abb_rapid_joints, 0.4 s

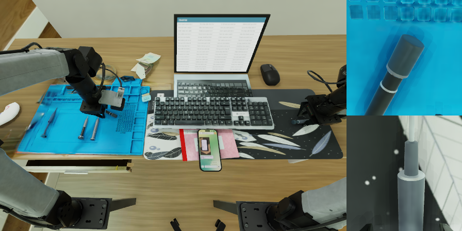R joints -30 112 76 -51 0 54, 314 -480 22, 3 -2 -100, -99 -10 -3, 38. L joints -5 109 74 -57 -1 83, 331 270 35, -4 1 -100, -100 -3 4, 39. Camera 56 -5 551, 45 2 -89, 2 -100 -1
T_ROB_R: MoveAbsJ [-29.9,112.4,75.7,-51.1,0.0,54.2], vmax, fine, tool0;
T_ROB_R: g_MoveTo 37.5;
T_ROB_L: MoveAbsJ [-5.3,109.4,74.3,-57.3,-0.7,82.8], vmax, fine, tool0;
T_ROB_L: g_MoveTo 39.3;

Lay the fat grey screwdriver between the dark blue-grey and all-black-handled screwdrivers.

T_ROB_R: MoveAbsJ [-29.6,113.6,75.0,-51.1,0.3,55.1], vmax, fine, tool0;
T_ROB_R: g_MoveTo 38.3;
T_ROB_L: MoveAbsJ [-5.0,107.5,75.3,-57.4,0.1,22.0], vmax, fine, tool0;
T_ROB_L: g_MoveTo 40.0;
